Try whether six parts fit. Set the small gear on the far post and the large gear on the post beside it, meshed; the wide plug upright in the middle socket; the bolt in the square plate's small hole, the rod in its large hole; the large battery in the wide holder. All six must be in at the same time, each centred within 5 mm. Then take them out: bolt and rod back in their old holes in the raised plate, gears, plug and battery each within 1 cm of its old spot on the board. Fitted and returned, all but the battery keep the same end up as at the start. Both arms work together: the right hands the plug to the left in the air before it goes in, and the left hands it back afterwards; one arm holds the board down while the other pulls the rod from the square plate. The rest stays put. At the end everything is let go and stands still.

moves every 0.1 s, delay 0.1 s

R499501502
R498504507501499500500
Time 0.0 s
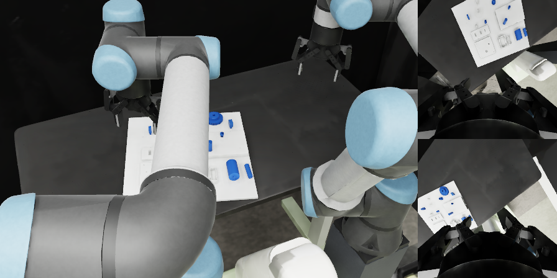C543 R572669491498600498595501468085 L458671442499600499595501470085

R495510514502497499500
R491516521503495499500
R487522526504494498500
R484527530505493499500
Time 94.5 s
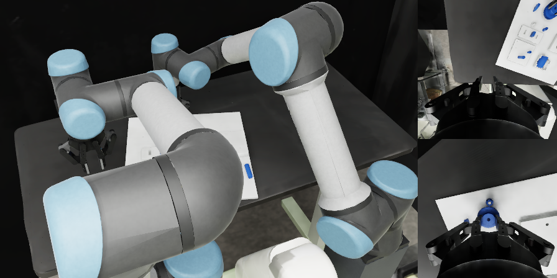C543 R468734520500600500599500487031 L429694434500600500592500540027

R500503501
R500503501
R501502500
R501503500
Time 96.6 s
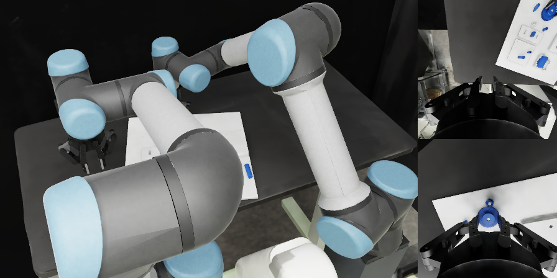C543 R468737520500600500599500487046 L429694434500600500592500540027

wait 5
R500499500
R500498501
R500496501
R499494501
R499492501
R498489501
R503484500500500500539
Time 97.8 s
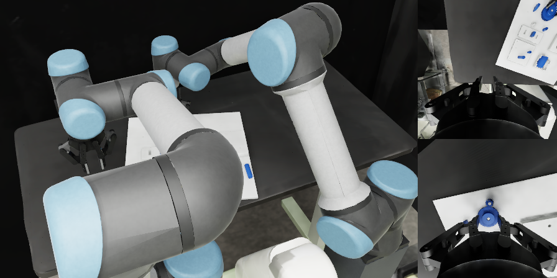C543 R468736520500600500599500487046 L429694434500600500592500540027

R508479500500499500539
R514478500500498500539
R517480500501496501527
R512488500501497501515
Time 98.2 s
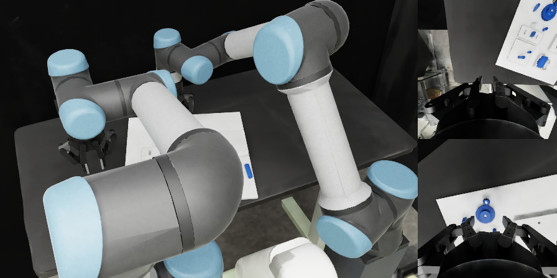C543 R471730520500600499599500488076 L429694434500600500592500540027

R506493500
R500498500
R500498500
hold
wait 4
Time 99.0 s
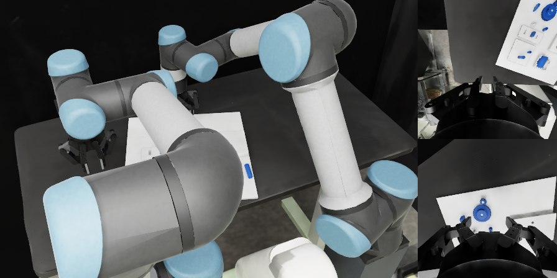C543 R474727520499600500600501491085 L429694434500600500592500540027

R515508502500497499500
R549527503500490499500
R580543501500484499500
R575539497500485500500
R540520497500492500500
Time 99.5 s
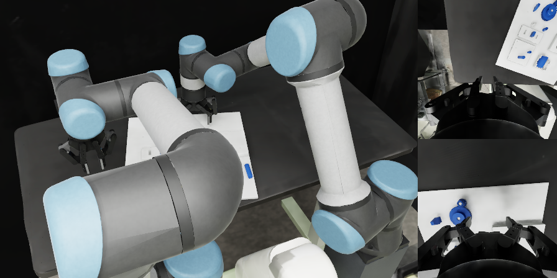C543 R492737520500600500600500503085 L429694434500600500592500540027

R510504499
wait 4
R500502500
R500503500
R500503500
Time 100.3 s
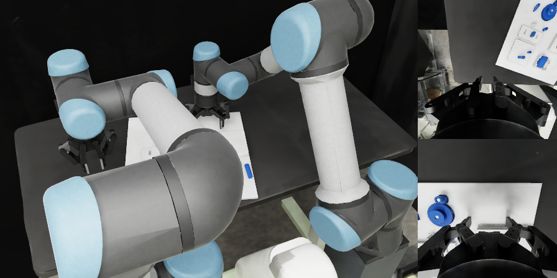C543 R498740519500600500600500508085 L429694434500600500592500540027

R500504500
R501505500
R501505500
R501505499
